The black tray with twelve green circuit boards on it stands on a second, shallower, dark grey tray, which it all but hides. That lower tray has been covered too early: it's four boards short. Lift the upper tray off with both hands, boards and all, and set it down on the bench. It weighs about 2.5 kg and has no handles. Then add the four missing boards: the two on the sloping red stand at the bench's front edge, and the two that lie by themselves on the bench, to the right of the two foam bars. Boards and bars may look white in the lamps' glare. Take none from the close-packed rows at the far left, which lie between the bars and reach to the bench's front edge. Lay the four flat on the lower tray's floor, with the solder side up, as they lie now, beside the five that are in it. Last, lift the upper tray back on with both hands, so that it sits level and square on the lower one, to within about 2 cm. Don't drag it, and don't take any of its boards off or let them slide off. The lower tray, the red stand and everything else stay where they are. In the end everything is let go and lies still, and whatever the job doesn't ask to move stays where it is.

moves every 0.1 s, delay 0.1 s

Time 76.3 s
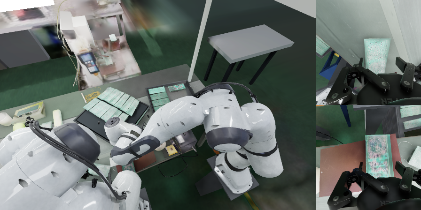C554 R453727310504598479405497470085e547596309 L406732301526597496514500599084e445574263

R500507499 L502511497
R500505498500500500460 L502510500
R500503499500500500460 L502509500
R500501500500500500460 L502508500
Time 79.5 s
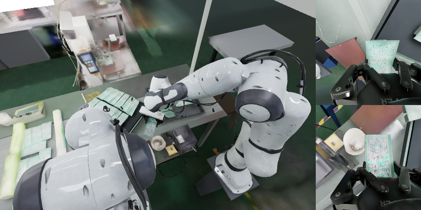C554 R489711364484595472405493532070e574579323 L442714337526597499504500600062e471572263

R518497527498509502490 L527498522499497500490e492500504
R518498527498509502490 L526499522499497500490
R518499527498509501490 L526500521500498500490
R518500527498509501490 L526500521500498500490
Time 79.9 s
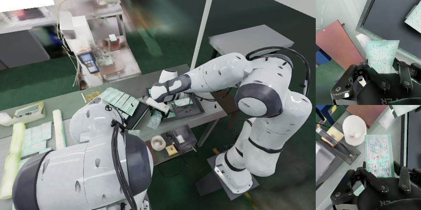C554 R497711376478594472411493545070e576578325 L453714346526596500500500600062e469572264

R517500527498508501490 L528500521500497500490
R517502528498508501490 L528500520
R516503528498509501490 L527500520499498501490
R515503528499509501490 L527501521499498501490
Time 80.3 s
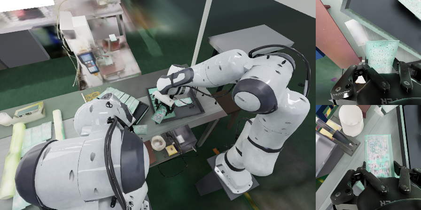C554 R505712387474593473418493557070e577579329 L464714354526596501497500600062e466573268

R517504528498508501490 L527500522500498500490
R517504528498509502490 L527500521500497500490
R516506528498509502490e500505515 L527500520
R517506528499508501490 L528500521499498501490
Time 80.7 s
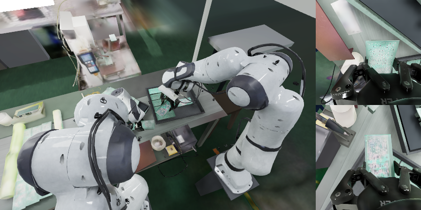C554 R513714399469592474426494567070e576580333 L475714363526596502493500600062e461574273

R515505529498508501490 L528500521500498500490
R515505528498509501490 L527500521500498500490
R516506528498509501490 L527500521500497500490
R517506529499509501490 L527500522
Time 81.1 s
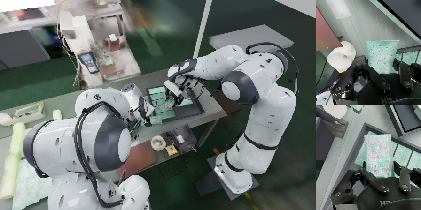C554 R520717410465591477436495577070e576583339 L487714371526596502490500600062e457577280

R515505528498508501490 L527500522500498500490
R515505528498508502490 L527500521500497501490
R515505528498508502490 L527500521
R515505527499508501490 L528501520500498501490
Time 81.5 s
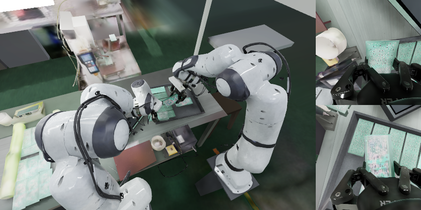C554 R528720422461590479447496584070e575587345 L498714380526596503487500599062e455581288

R514505524498507501490 L528503520499497500490
R511504522498507501490 L527503520
R511503521499506501490 L529502519500498500490
R510502519499506501490 L529503518
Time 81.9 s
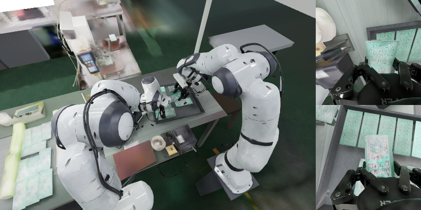C554 R534723431458589482456498590070e574590351 L510716388526596504484501599062e456586297

R508502517499505501490 L529504517500498500490
R508503516499505501490 L529505518500498500490
R508502516499504500490 L529506517500498501490
R507501515499504501490 L529506517500497501490
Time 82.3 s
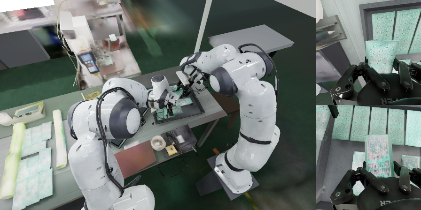C554 R539724438456588484463498593070e574593354 L523719394526596504481501598062e460592304

R505500513499504501490 L526505514
R506502513499504501490 L526505514
R507502513499504500490 L526506515500498500490
R506501513499503500490 L526505515
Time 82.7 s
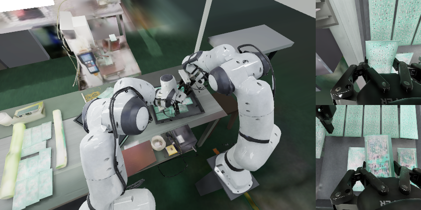C554 R542726443455588486469499595070e575595358 L534722399526597505479501598062e466598310

R506501512499503501490 L525505513500498500490
R505501511499503501490 L519502512
R503501509500503501490 L517501510500498501490
R500499505 L514502508
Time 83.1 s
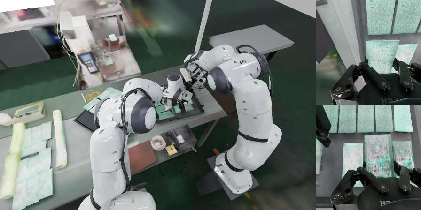C554 R545727447454588487473500596070e575598360 L544725404526596506476501597062e471604315

R498498502 L511501507
R498498501 L509500507
R498498501 L508499506
R499498501 L507498505500499500490
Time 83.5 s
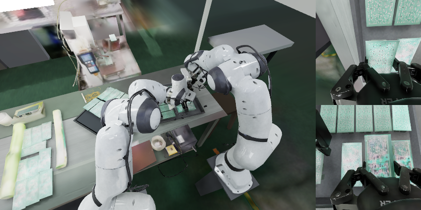C554 R545727448453587487474500597070e575598361 L548727406525597506476500597062e475607317

L506498504
L506499505
L506499505500499500490
L505499504
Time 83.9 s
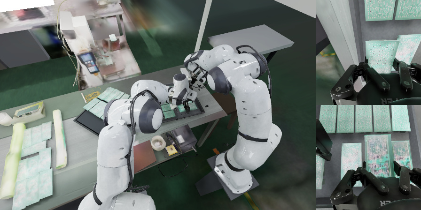C554 R545727448453587487474500597070e575598361 L551728407525597506475500597062e476609318

L502497502
L500496502
L499496502
L500497501
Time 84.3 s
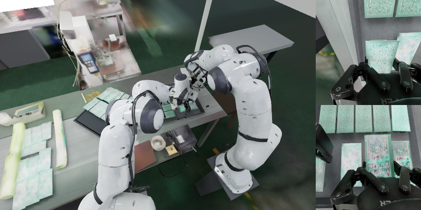C554 R545727448453587488474500597070e575598361 L552728408525597506474500597062e477610318

L500497501
L500497501
L500498500
hold
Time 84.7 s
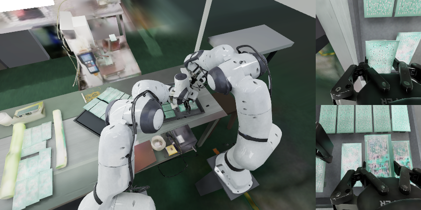C554 R545726448453587487474500597070e575598361 L552727408525597506474500597062e477610318

hold
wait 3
R500506500 L500506500
R500512500 L499512501
R499516501 L500516502
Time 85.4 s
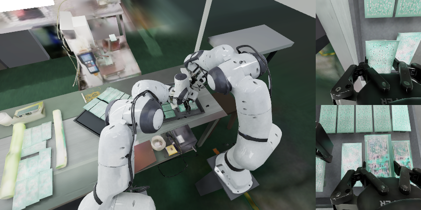C554 R545727448453587487474500597070e575598361 L552728408525597506474501597062e477610318

R498516502 L501515503
R498513503 L502512502
R499512502 L501511502
R499511503 L500511502
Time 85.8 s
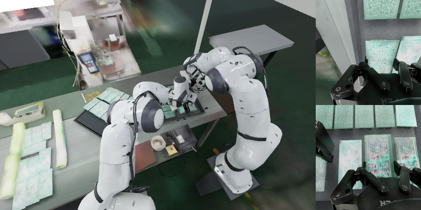C554 R545733448453588487474500596070e574601363 L552734408525597506474501597062e477613320

R498510502 L500510502
R498509502 L501509502
R499510502 L501508501
R499507503500500500514 L501506502500500500514
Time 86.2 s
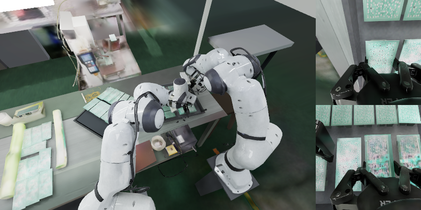C554 R545737447453588487474500596070e573603364 L552737408525597506474501597062e478615321

R499504503500500500507 L501503502500500500507
R499503503500500500507 L501501502500500500507
R499503501
R499489501 L500489500
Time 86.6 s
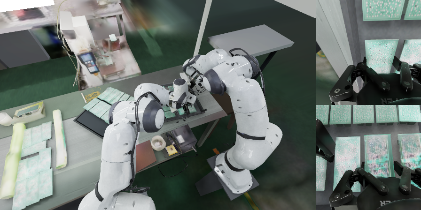C554 R545738448453587487474501596077e573603364 L552738408525597506474501597068e478615321

R499476501 L500476501
R492465497500500499500 L490465499
R486466492 L480465496
R482483489499504494494 L468480495500497499500
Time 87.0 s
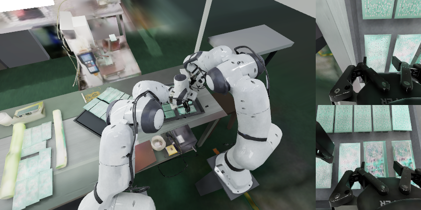C554 R543727448453587487474500597077e574599361 L550728409524597506474500597068e476610318

R484495490498507491494 L466492495500495498500
R486500491498507490495 L467499494500495498500
R485498492498506493500 L468497495499496498493
R486497493499505494500 L466494496499496499493
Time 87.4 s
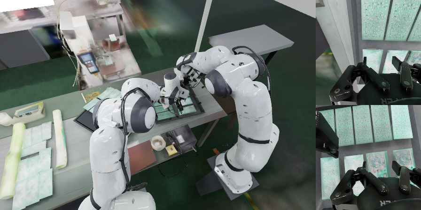C554 R535724444462592488483505598071e570596355 L536724407525596508468501595067e469603314

R486499492499505494500 L467495496500496499495
R486499492499505494493 L467496495500497498500
R487499493499504495493 L467496495500497498500
R489498494499504495494 L466495496500496498500
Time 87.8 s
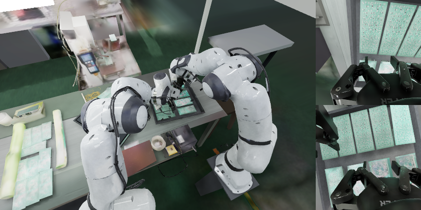C554 R529724441468594489490508599066e566595351 L522722406526596508462502593061e463598310

R489498495499504495500 L466496496500496499494
R488499495499503495500e496500496 L468496495500497499494
R489500495499503496500e496501497 L467496496500497499500
R491500496499503496495 L467495496500496498500
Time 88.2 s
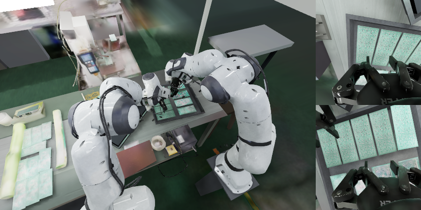C554 R524723439473596489496510599062e564595349 L507721405527596510457503590055e457594306

R489499496499503496495 L467496496500496498500
R489499495499503495500 L467496496500497499500
R489500495499503496500 L467496496499497499494
R491499496499503496500 L467496495499496499494
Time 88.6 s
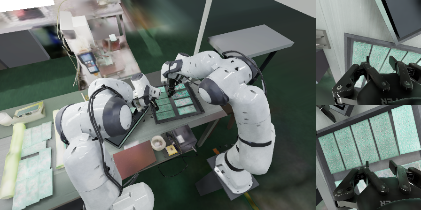C554 R519723437478597489501511599057e562596347 L493719404528596511452504588054e452592302

R491499496499503496500 L466495496500496499500
R490499496499503495494 L466496496500496499500
R488500495499503495494 L468496496500497498500
R488500495499503496495 L468496496499497498500
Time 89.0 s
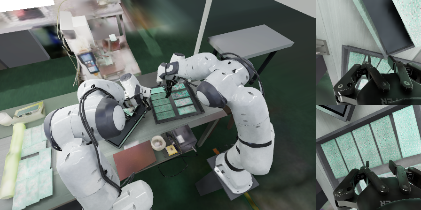C554 R515722435483598489506513599054e559597346 L478718402528595512447505585049e448589299

R488499495499504496500 L467495496499496499494
R489499495499504495500 L467495496500496499494
R487499495499504494500 L467496496500497499500
R485499494499504494493 L466497495500497499500
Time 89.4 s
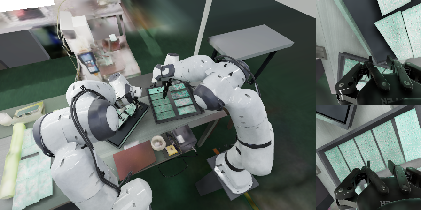C554 R509722432488599488513513598051e556599344 L464716401528595513442506581043e444588296

R485499494498504494493 L466496497499497499500
R485498493498505494495 L467495497500496499500
R484498494498505494496 L466496497499496499494
R483499493499505493500 L467496496500496499494
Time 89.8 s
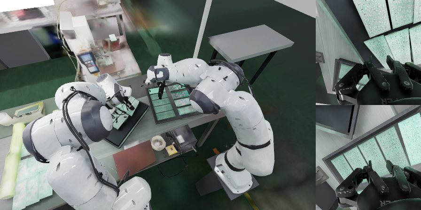C554 R503721429495599486520515597043e552602342 L449715400529595514438507578042e441588293

R483498493499505493500 L468495497500497498500
R481498493499505493495 L467495497500497498500
R481498492498505493495 L466496497499497499500
R481498492498505493500 L467496498499497499500
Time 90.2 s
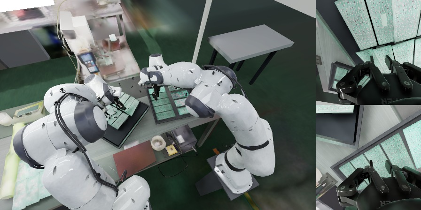C554 R495721426503599484529514595037e547606341 L435713398529594516434508574036e437588291

R482499493498505493495 L467497498500496499494
R483498494499505494495 L465497498500496499494
R484498495499505494500 L467497498500497499500
R486498495499504495500 L468497498499497498500
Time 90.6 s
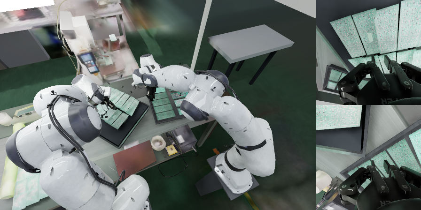C554 R488720422510598482537513592030e543612342 L421711397529594517429509570030e434588290

R487499495499503495500 L466497498500496498500
R488499496499503495500 L466498498500496498500
R489499496499503496495 L467499498500495499493
R489499496499503496495 L467500499499495499493
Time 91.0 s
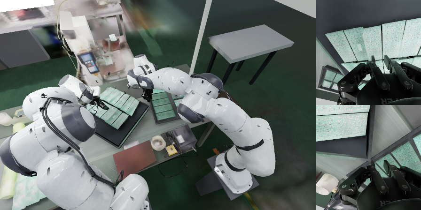C554 R482720420516597480543512590029e541618343 L406710396529594518425511566029e429591289

R491499496499503497500 L466500498499495498495
R491499497499502497500 L465501498499496498500
R492499497499502497500 L465503498
R492499497499502497500 L467504498500498500500
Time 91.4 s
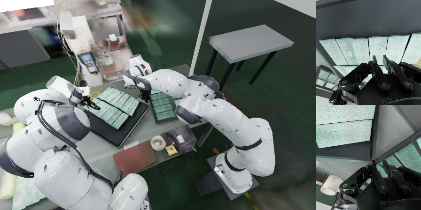C554 R479719418519596478547511588025e539622345 L392710394530594519421512560023e424594289

R494500498 L467505498500497499500
R496500499 L466506498500497499500
R498500499500501499500 L469506499
L469508499499498499500
